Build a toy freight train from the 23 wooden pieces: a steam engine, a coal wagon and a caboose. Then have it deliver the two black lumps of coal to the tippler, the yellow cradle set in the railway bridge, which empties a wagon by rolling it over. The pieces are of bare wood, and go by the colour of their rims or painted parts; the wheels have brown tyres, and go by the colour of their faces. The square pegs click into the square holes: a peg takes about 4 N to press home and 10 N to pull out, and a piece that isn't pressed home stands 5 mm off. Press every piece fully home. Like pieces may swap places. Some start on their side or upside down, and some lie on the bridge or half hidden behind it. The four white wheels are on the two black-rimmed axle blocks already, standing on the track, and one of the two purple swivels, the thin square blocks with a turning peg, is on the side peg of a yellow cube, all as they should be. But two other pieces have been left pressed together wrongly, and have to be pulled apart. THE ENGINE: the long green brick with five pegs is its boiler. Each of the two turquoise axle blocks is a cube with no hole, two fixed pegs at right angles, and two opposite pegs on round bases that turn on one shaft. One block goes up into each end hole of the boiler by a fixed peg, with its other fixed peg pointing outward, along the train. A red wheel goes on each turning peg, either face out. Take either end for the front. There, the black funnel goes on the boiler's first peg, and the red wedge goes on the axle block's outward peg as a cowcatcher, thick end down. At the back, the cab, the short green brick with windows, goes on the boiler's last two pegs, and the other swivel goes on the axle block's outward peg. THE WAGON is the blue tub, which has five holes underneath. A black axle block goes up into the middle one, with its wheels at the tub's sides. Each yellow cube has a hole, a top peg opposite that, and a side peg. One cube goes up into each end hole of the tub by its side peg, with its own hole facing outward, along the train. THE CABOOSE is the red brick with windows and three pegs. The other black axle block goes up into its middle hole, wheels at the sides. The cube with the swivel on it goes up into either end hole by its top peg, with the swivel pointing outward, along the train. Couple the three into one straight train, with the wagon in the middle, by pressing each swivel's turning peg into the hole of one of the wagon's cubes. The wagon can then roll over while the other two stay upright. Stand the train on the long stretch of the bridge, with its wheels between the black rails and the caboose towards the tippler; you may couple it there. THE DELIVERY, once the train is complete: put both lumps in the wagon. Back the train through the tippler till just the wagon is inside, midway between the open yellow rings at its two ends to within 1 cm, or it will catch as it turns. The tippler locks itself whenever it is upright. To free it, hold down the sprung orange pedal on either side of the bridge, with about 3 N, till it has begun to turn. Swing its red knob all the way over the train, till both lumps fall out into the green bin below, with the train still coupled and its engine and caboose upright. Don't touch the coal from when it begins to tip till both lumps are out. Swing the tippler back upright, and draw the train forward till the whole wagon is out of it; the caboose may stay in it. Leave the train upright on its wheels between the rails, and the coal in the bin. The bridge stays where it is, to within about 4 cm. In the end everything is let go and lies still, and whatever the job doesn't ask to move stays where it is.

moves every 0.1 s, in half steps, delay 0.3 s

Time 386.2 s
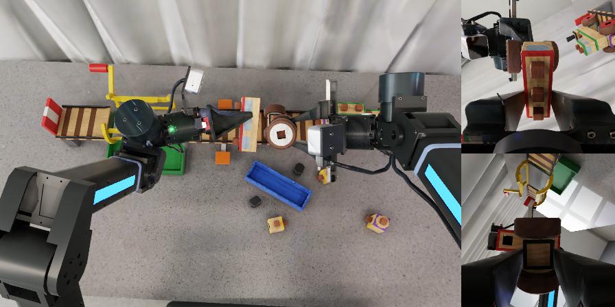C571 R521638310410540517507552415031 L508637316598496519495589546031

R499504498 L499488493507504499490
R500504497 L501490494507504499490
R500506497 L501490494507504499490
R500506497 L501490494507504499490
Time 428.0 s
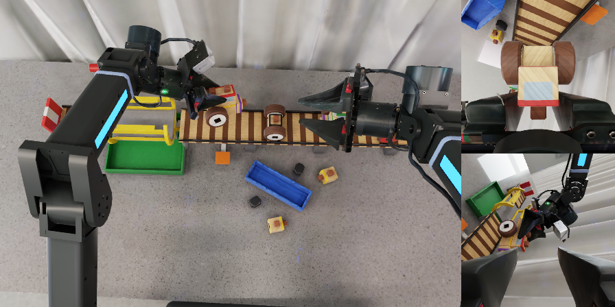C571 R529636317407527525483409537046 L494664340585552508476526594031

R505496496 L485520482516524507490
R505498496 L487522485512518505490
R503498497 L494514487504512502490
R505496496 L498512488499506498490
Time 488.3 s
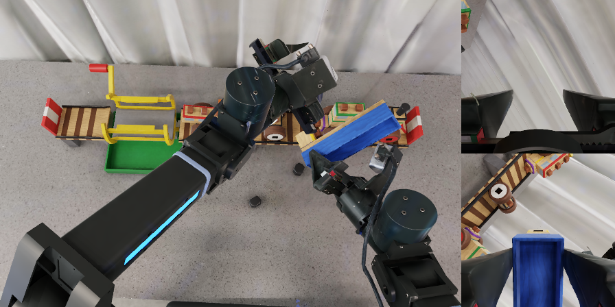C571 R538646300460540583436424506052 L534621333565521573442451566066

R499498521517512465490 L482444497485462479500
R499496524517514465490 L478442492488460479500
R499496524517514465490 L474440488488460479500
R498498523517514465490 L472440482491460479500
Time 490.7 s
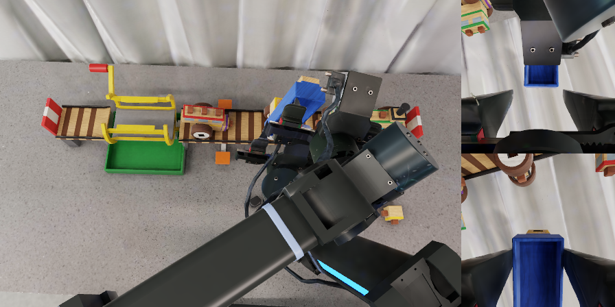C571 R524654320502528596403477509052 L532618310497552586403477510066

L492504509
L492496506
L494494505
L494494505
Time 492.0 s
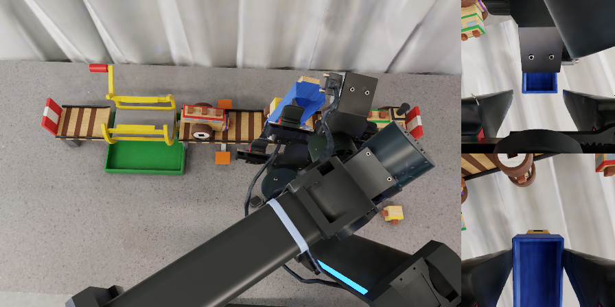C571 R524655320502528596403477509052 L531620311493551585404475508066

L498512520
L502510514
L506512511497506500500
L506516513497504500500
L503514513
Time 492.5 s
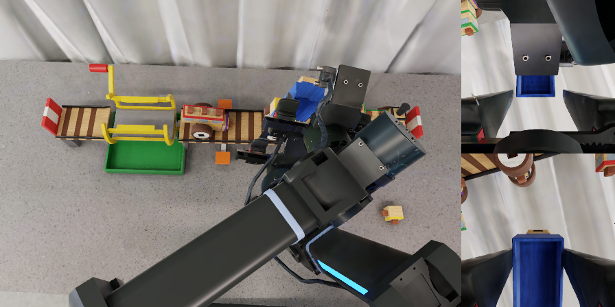C571 R524655320502528596403477509052 L530622315492551586403475506066

L505512509
L505508509
L505508512
L505508509
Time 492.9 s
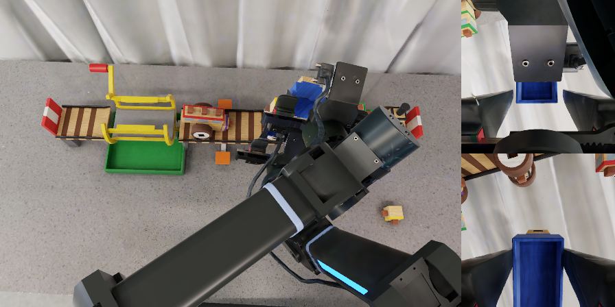C571 R524655320502528596403477509052 L530624317492551586403475506066

L505504503
L507500499
L507500499499504498460
L507500499499504498460
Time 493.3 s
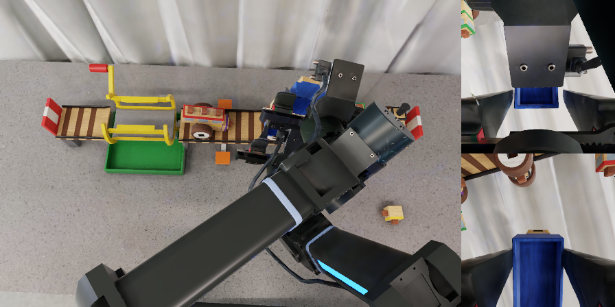C571 R524655320502528596403477509052 L530625319492551586403475506066

L506500501499504498460
L504500499499502498460
L503500500499502498460
L502500499499502498460
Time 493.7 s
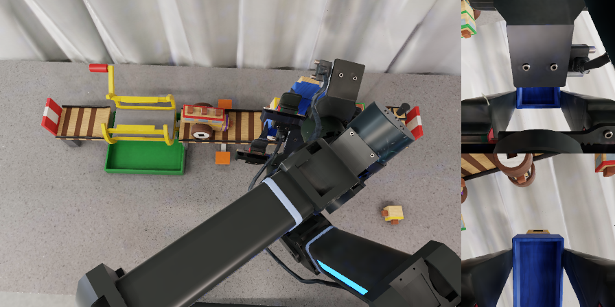C571 R524655320502528596403477509052 L530625319493551585403475507052

hold
hold
hold
hold
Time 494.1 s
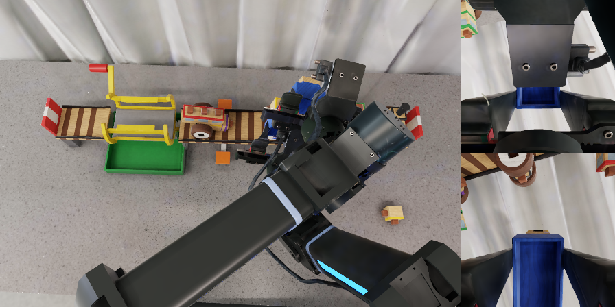C571 R524655320503528596403477509052 L530625319494552585403475508052

R498500501500500500516
R498498501500500500516
R498498501500500500514
L496496501
R499498477 L496496501
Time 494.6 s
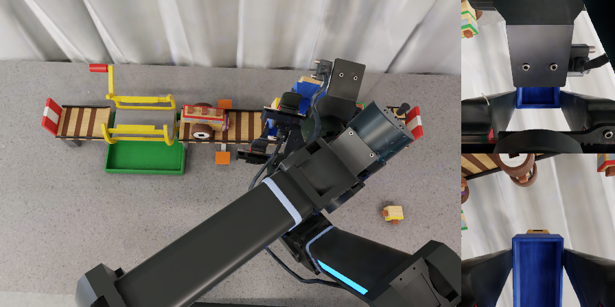C571 R524655320503528596403477510059 L531626319495552585403476509052

R500492456 L496496501
R512494449495504504500 L497496500
R526498453491508508500
R539512462483512511500 L474482500
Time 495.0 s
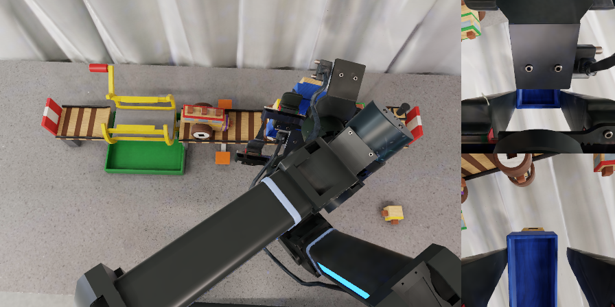C571 R523654318502528596403477508066 L531626319495553585403476509052

R545522473479514515500 L450468500
R540526482480512514500 L450464502
R546532483476512518500 L456474500492504494490
R554536481472514523500 L461486491485510492490
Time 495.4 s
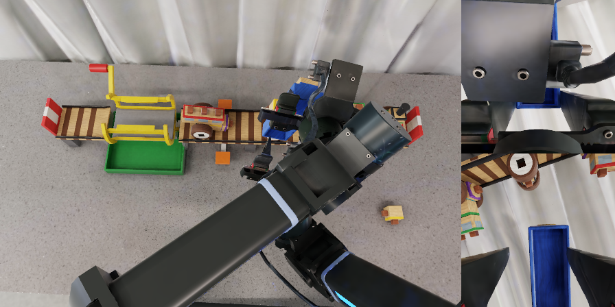C571 R527653310503533594405471514066 L528624319494552585404475509052

R563540479469518526491 L476502484477516485490
R560542476466518525491 L490512482473516480490
R560542476466518525494 L506528476465520477490
R560542476466518525500 L513534471463520474490
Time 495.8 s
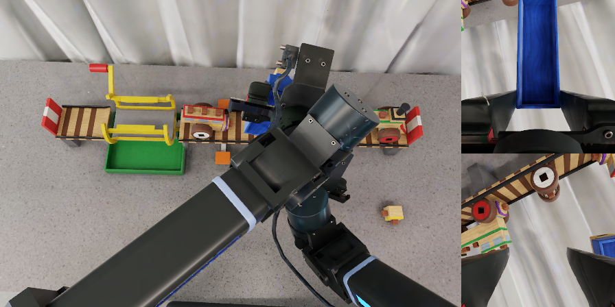C571 R535658307506545589410463525066 L519618319496555583403478510052

R560540476468518527500 L513532471463520474490
R559538477468516527500 L515528472464520473490
R559538477468516527500 L515528472464520473490
R559536477468516527500 L516526469464520473490
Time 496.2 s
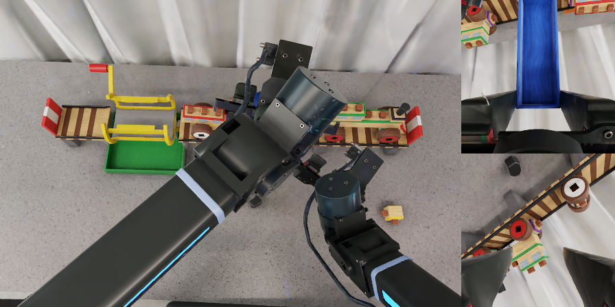C571 R548666303507565575423455546058 L518621315514570570403496523052

R558538476468516527500 L516526469464520473490
R556538474468516527500 L516524469463520471490
R555538472468516527500 L516524469463520471490
R556536474468516527500 L517524468463520471490
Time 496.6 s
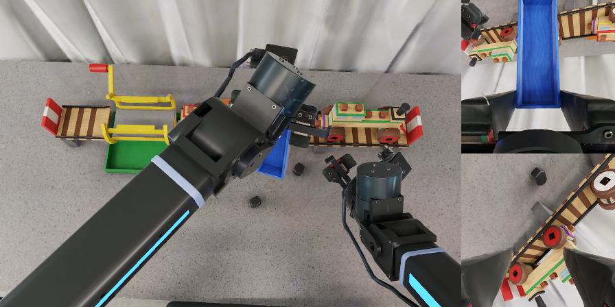C571 R560673299502579561438453563058 L519626310532580552407517532052

R556536474466514525500 L517528465461522472490
R555536472466514525500 L516526466461522472490
R555536470468512527500 L516524466463522471490
R554536468468514527500 L516522466463522471490
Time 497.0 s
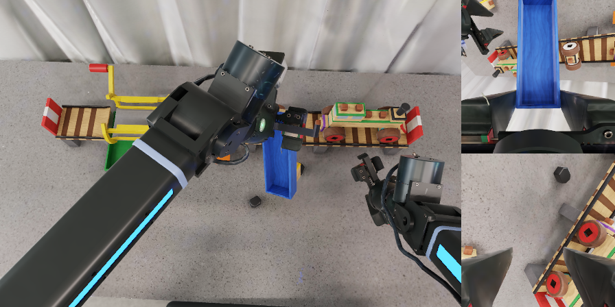C571 R571680295493589545456457579058 L520630306549582531414538534052

R553534469468514527500 L516520463463524471490
R553534469466514528500 L515520462462524469490
R551534468466512528500 L516514463463524468490
R550532466466512528500 L517510465463522468490
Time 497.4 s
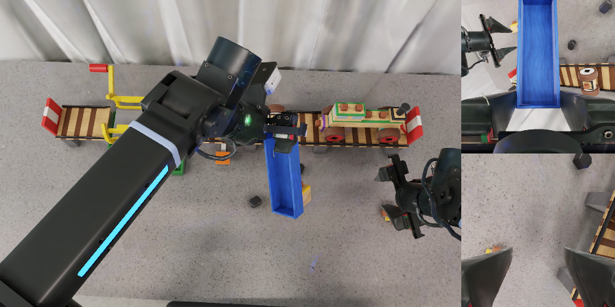C571 R581685292483594531470465589058 L521634302561578511424555533052

R547530466467512530500 L514518467464520470490
R544528466467514530500 L513524471467518470490
R532524466472512526500 L511538478477514475490
R520520471475508520500 L509546482482510481490
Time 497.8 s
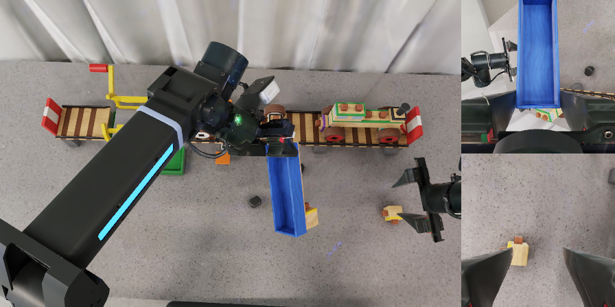C571 R594692288467593514487481597058 L523640297573567485438574526052

R509514477482504515500 L508542488487506485490
R500512482486502512500 L508532491491504486490
R494510484489500509500 L506522492494504487490
R493510485492500506500 L506516492494504489490
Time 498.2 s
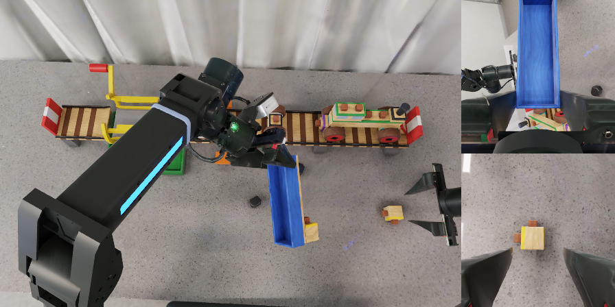C571 R602697285456590505497493600058 L523649294577558473446582520052

R493508485492500506500 L506514492494502489490
R494506487494500505500 L506510492494502489490
R493506488495500507500 L506508492492502491490
R493506488495500507500 L505506493492502491490
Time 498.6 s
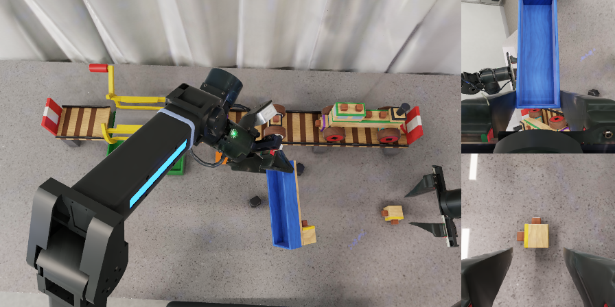C571 R602699284454589502498497600058 L523655294578556472447583520052

R493506488494500505500 L505508491492502491490
R494504489494500505500 L505506491492502491490
R494502489494500505500 L506500492492502491490
R493502488494500505500 L505496491492502491490
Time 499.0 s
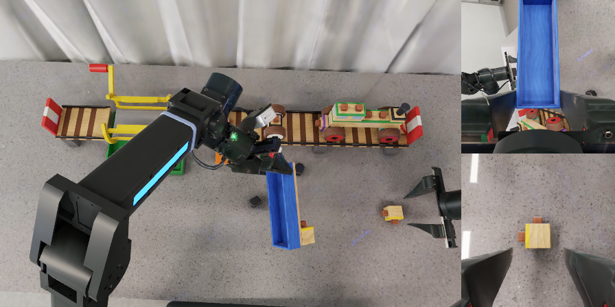C571 R602701284452588502499498600058 L524658294578556472447583520052

R493500488495500504500 L505492491492502491490
R493498488495500504500 L505492491492502491490
R494498489495500504500 L505490491492502491490
R495498491 L505490491492502491490
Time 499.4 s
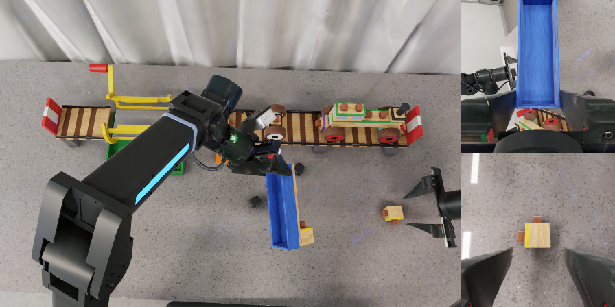C571 R602702284452588501499498600058 L524660294578556472447583520052

R495498491 L502494493495502494490
R495500494 L502498496
R496500495
hold
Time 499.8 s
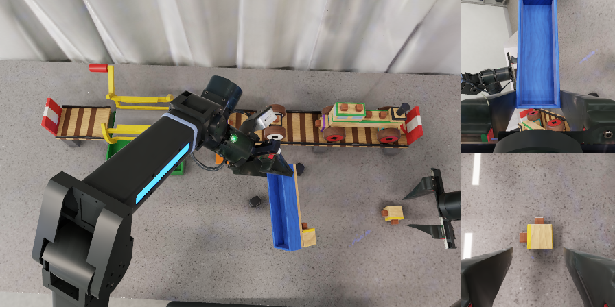C571 R602701283451587501499499600058 L524659294579554471450584519052

hold
hold
hold
R492514499
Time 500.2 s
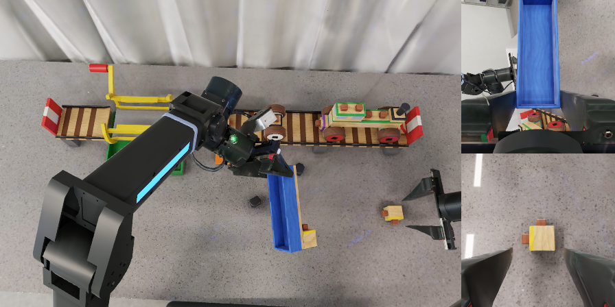C571 R601701282450587500499500600058 L524659293579553469451585518052

R486526499499498498500
R487528503
R491522505
R495518504
R494518502
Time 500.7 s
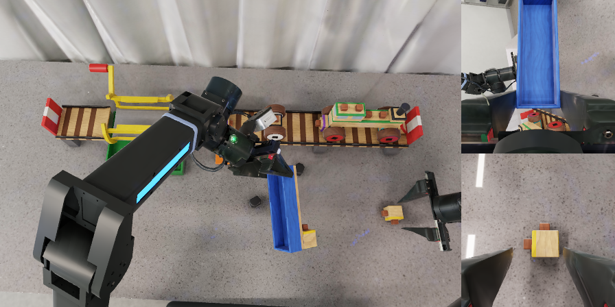C571 R599704282450586498498501600058 L524659293579553469451585518052

R495516504
R497512505
R495512504
R495514504
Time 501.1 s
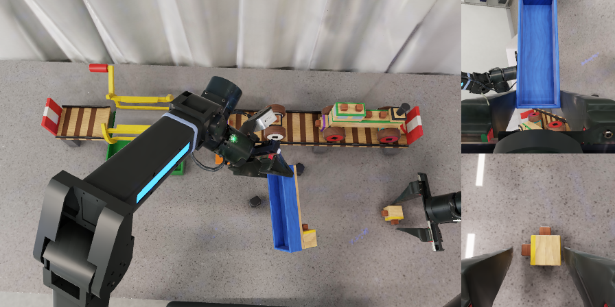C571 R597707282450587498497501600058 L524659293579553469451585518052

R495512504
R498506504
R501502504
R501500504500502500460
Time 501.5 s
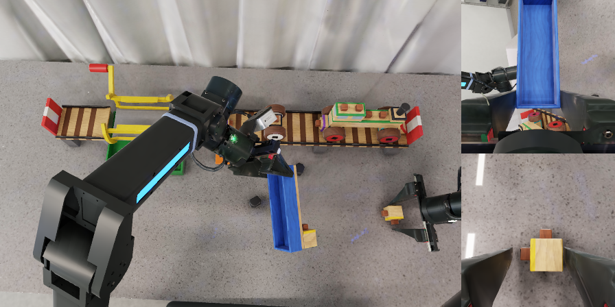C571 R596710282451587498497501600058 L524659293579553469451585518052

R501500504500502500460
R500500503500502500460
R498500501500500500460
R500500500501500502460
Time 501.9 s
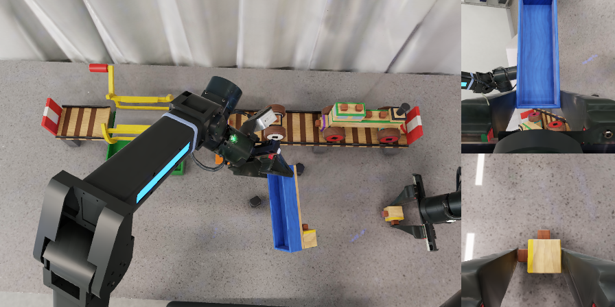C571 R596710282451587498497500600044 L524659293579553469451585518052

R500500500501500502460
hold
hold
hold
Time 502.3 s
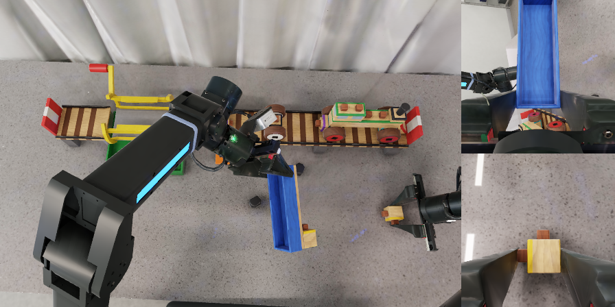C571 R596710282450587499498500600043 L524659293579553469451585518052

hold
R498480501
R497460503
R484444506501496502490
R469440510505494503490
R448444512506492508490
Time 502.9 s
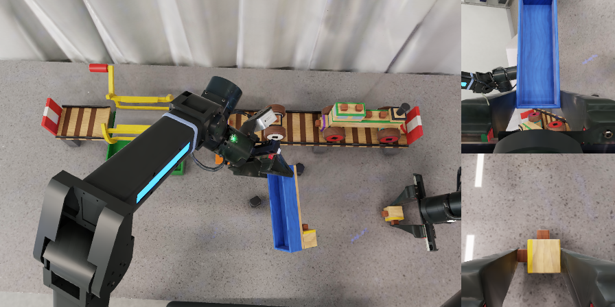C571 R596709282450587499498500600043 L524659293579553469451585518052

R437450516508492509490
R443460516508492509490
R443462516508492509490
R440460516509492508490
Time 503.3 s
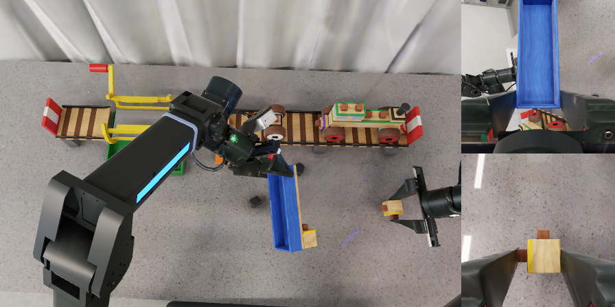C571 R591700284449586499495498600043 L524659293579553469451585518052

R434458518509492508490
R433458519510492509490
R433460519510490509490
R436460520510490509490
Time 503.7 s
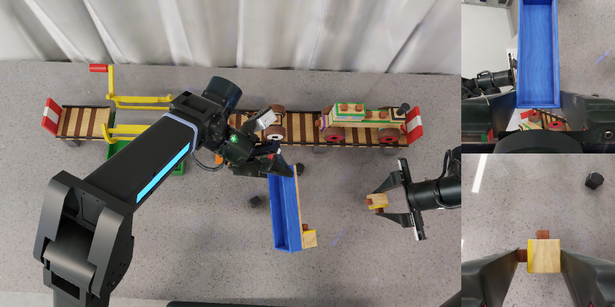C571 R579692287443582500488491599043 L524659293579553469451585518052

R434458521510492509490
R433458519510492509490
R433458519512492511490
R434458521512492511490
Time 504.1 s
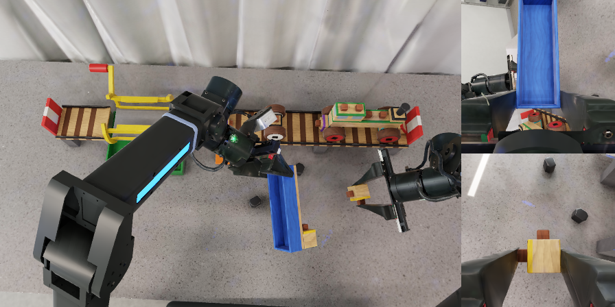C571 R566685290439579501481484597043 L524659293579553469451585518052

R434458521512492511490
R439460520510492509490
R446462519509492508490
R452466517509494508490
